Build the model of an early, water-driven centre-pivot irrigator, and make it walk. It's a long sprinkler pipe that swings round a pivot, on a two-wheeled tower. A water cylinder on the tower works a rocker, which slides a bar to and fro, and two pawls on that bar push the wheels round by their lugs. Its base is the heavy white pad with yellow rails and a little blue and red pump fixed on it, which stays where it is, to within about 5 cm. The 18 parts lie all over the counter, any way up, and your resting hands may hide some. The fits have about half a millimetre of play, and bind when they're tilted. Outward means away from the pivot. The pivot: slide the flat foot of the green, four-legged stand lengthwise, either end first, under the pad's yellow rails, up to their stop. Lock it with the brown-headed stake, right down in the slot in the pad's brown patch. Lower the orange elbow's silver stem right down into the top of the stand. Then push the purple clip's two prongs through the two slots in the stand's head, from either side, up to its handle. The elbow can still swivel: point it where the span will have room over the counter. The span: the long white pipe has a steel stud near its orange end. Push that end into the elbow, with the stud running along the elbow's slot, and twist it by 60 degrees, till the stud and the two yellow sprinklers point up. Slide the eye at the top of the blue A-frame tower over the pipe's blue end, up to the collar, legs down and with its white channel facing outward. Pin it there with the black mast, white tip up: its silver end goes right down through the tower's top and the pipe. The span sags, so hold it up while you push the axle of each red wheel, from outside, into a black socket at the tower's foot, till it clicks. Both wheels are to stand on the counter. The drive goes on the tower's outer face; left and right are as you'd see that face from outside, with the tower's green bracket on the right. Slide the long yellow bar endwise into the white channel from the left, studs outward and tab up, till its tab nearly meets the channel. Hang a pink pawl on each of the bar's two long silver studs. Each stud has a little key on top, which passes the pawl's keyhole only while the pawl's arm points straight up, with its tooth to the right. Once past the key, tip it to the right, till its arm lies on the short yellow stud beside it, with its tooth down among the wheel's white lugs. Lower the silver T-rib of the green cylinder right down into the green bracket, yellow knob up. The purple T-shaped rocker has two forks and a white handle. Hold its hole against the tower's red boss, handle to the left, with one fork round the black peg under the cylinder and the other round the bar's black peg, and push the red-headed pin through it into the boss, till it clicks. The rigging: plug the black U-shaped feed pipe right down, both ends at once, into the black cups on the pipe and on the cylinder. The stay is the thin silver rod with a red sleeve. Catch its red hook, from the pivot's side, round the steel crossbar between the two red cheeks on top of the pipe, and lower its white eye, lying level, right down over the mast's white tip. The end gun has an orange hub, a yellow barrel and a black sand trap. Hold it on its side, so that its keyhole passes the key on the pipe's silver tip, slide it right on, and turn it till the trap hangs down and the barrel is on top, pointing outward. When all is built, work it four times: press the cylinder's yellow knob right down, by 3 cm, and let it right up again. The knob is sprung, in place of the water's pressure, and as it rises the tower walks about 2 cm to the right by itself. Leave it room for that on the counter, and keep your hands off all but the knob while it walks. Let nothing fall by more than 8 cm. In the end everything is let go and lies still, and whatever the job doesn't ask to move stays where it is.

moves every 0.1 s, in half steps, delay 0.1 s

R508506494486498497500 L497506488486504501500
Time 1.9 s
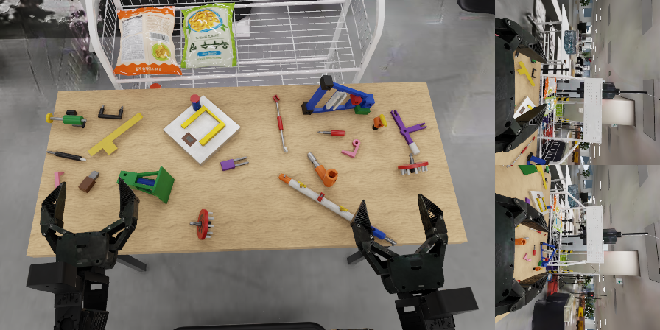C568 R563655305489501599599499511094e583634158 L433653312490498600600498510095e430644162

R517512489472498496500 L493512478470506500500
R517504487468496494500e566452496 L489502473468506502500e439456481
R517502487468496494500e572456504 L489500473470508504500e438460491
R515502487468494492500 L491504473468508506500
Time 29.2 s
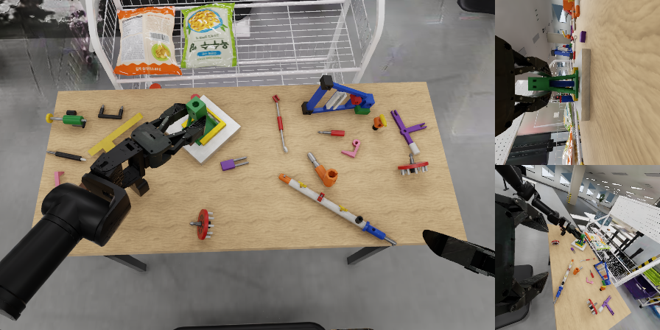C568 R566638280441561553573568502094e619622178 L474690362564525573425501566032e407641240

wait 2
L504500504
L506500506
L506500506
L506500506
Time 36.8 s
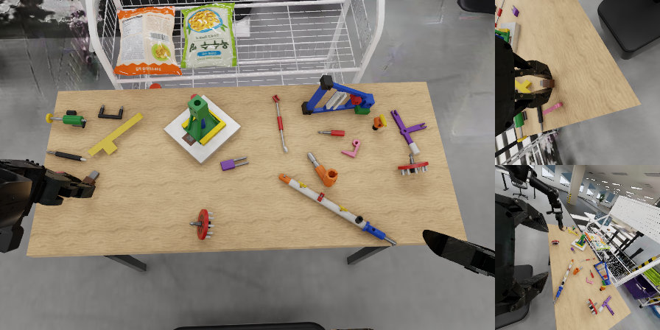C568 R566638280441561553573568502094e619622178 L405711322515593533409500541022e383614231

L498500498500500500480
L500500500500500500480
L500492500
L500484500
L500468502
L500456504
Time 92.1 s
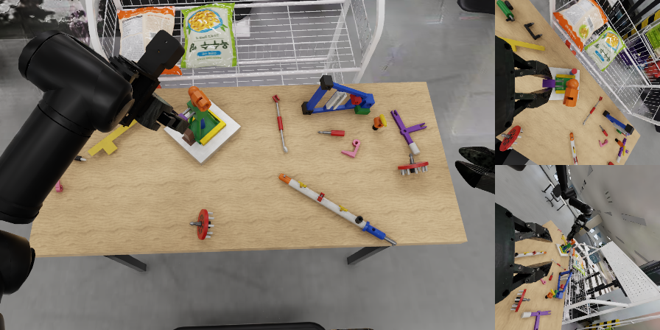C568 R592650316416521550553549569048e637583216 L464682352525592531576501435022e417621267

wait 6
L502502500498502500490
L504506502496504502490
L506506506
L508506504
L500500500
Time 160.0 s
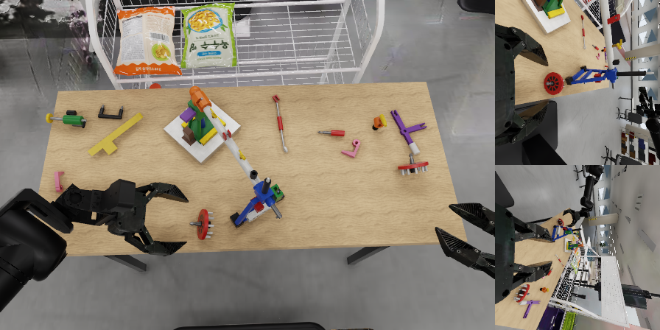C568 R583655291424522562563500578046e617616171 L474701298581559503503501400086e392634221

L528522502
L522518503
L520516501
L510510503500498500460
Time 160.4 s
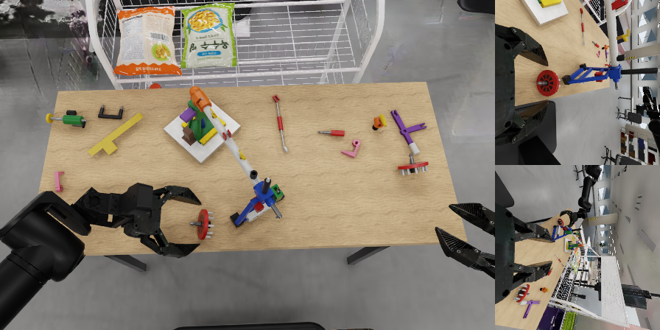C568 R583655291424522562563500578046e617616171 L480705298581559502503500400086e395637222

L502504502498498500460
L500502502498500500460
L500502502500500500460
L500502502500500500460
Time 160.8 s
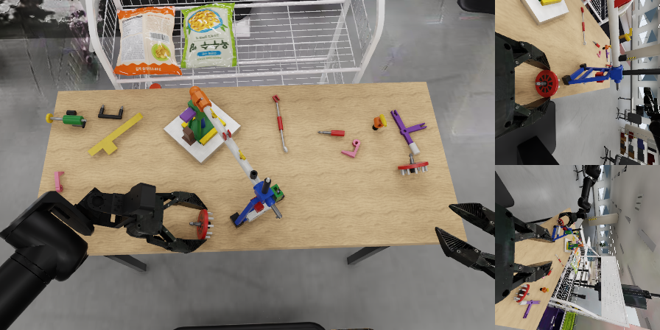C568 R583655291424522562563500578046e617616171 L481706298581559502503500400066e396638223

L502502500500500500460
L502492500
L502484500
L500470502
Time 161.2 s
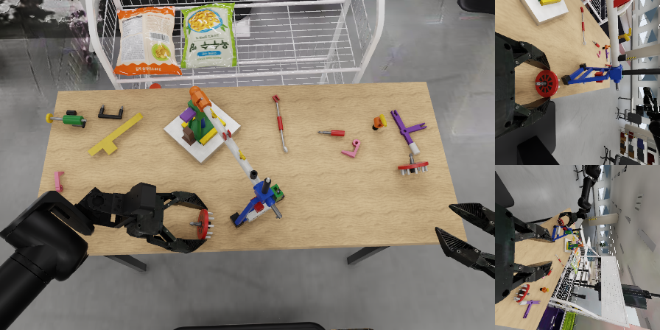C568 R583655291424522562563500578046e617616171 L481705298581559502503500400066e395638223

L498460504
L500472504
L502490502
hold
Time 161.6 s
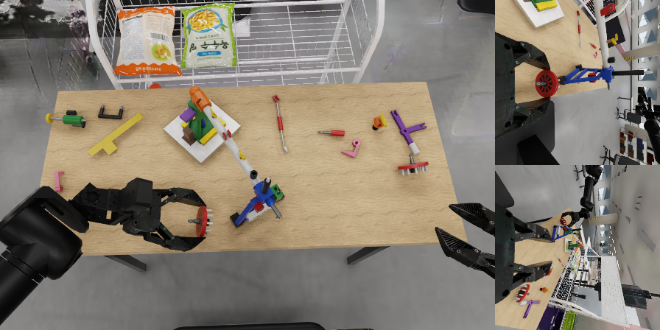C568 R583655291424522562563500578046e617617171 L481700298581559502503500400066e393635222

hold
hold
R472502502500488504540 L500470502504504502490
R444502505502476508540 L500440502508510504490
R454500505504482508530 L502444504508510502490
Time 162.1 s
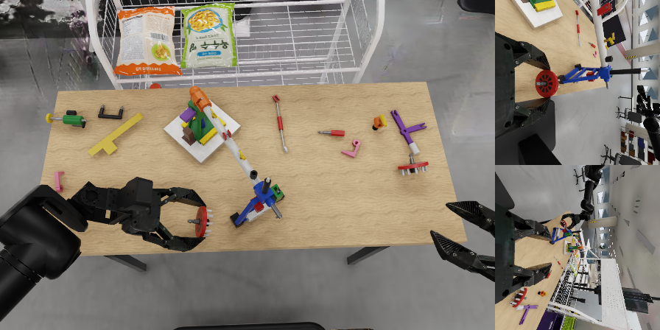C568 R580656291420521557558501581064e618617173 L481696298580560501501501400066e392634223

R460502506502484506512 L508448502508512504490
R452502505502480506500 L512440499510516507490
R448498507504478508500 L518426501512518507490
R448502505502478508500 L520430501512518509490
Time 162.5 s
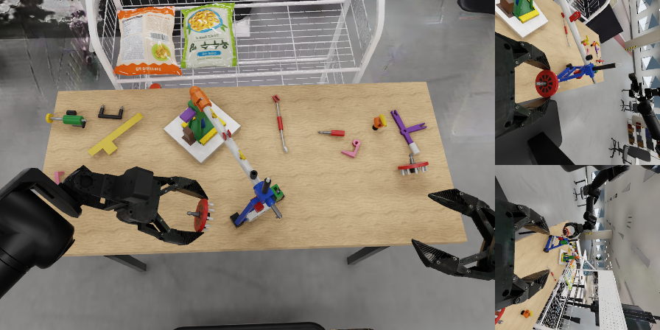C568 R569656292412515545546502589085e621621181 L482684298578563497491507401066e390630226

R448502505502478506500 L524428501514518509490
R448500505504478508500 L524430499514518507490
R450502507504476508500 L526432499514516507490
R449504509502476506500 L528434500516514507490
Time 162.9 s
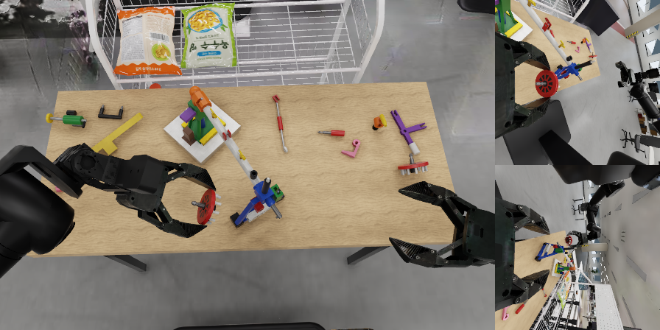C568 R558656293405509530530502595085e623625192 L486670298573568493478514404066e390626232

R449502509502478506500 L530432498516514507490
R450502507502478508500 L532434498516514509490
R452502507504478508500 L536434498516516509490
R452502507504478508500 L538436496516516507490
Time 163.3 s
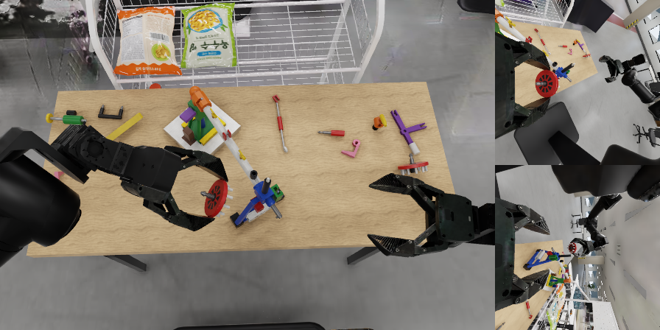C568 R548656294401504514514502599085e622631204 L492657298568573494467523408066e392624239

R454502505502484504500 L544440498518512507490
R456502504500492502500 L550446497520510507490
R458500500500492502500 L552448495520512505490
R474500499 L558462495518512505490
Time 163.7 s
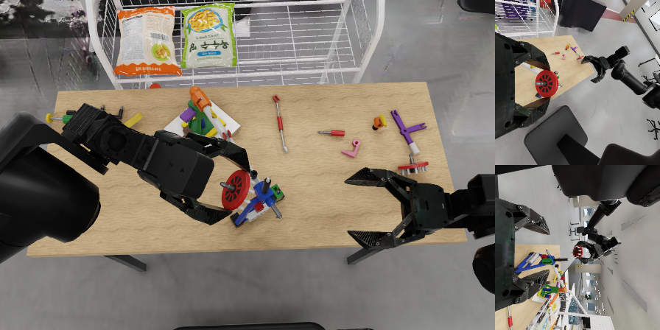C568 R538656295400500504504501600085e619636211 L501645297564577498459532415066e397622249

R492500500 L566476496518512507490
L569484492518512507490
L564508494520510505490
L562530493520508505490
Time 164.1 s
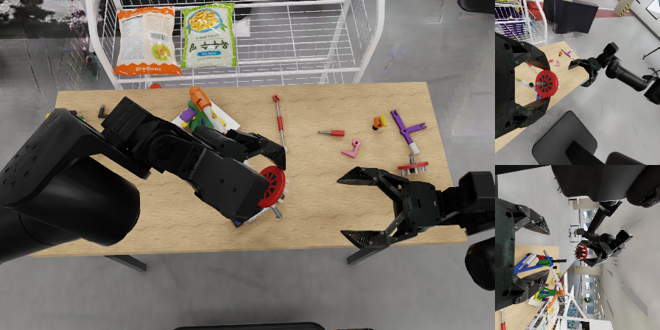C568 R536656295400500502502500600085e618637212 L514640297560580505451542423066e405620259

L559540489518508505490
L551544491518508503490
L538546494516508503490
L533542492512508503490
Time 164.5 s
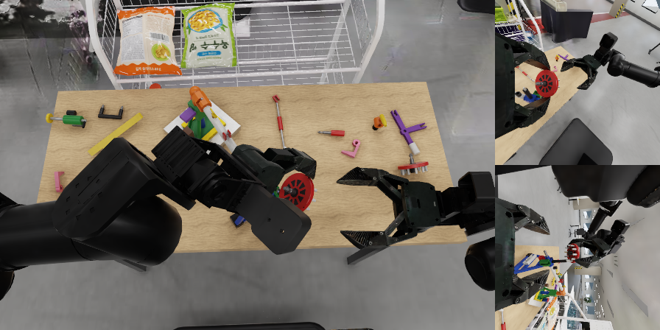C568 R536656295400500502502500600085e618637212 L524647297559580513447550431066e411622263

L526534495510504503490e516520499
L514522497e510516497
L512520495504502500490
L512518501506502500490
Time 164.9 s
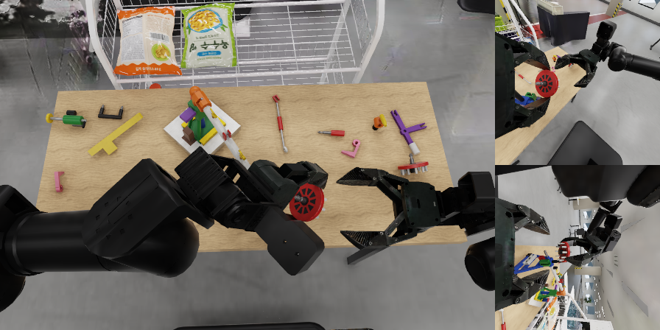C568 R536656295400500502502501600085e618637212 L529654296558579518444555437066e414625263

L512520497504504500490
L512514499504502500490
L510514499504500502490
L510514499504502500490
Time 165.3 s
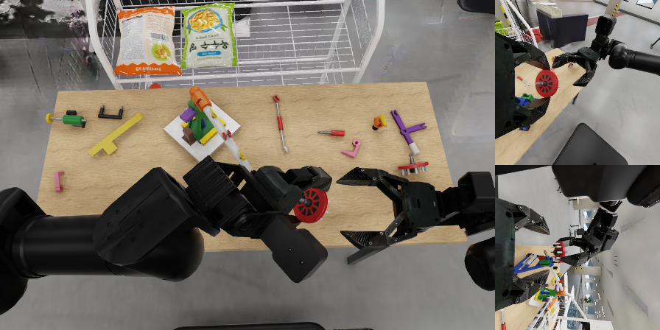C568 R536656295400500502502501600085e618637212 L531657296558579520443557440066e415626263

L510512501504502500490
L506512502
L504506500
hold
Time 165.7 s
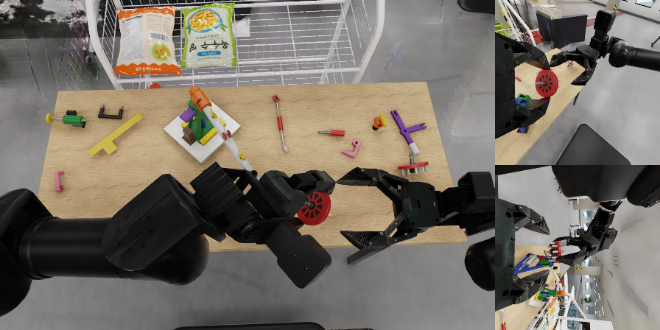C568 R536656295400500502502501600085e618637212 L533659296558579521443558442066e416627263

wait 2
R484498501
R470498502
R468494500
R474494503
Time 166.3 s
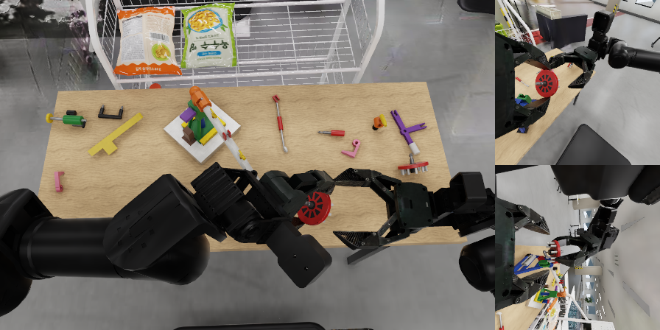C568 R533657295400500502502501600085e617638213 L533659296558579521443558442066e416627263

R478494503
R482494501
R484494501
R484494501
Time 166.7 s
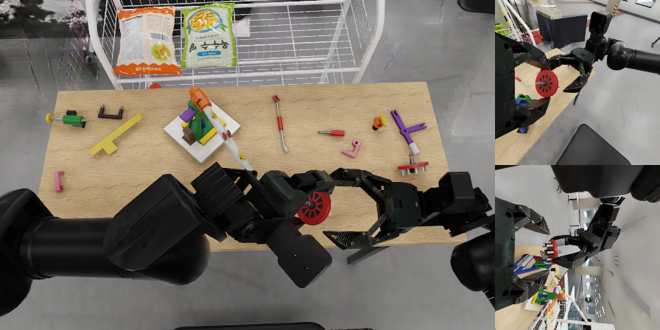C568 R529657295400500502502501600085e616639213 L533659296558579521443558442066e416627263

R484494503
R486494503
R492494502502500500460
R496494502502500500460
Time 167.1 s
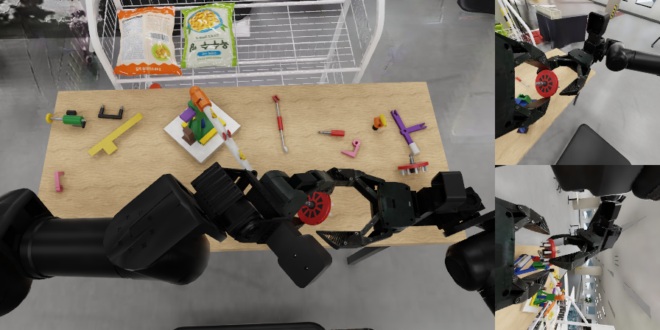C568 R526657295400500502502501600082e615640213 L533659296558579521443558442066e416627263

R498494502502500500460
R498496500502498500460
R498496500502498500460
R498496500502500500460
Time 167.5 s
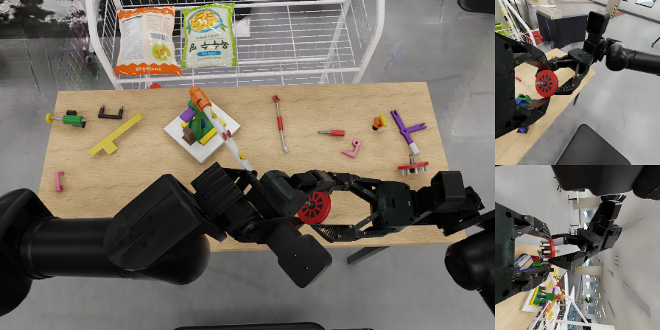C568 R526657295400500502502501600066e615640214 L533659296558579521443558442066e416627263

R498496498
R498496498
R498494500
R498494500
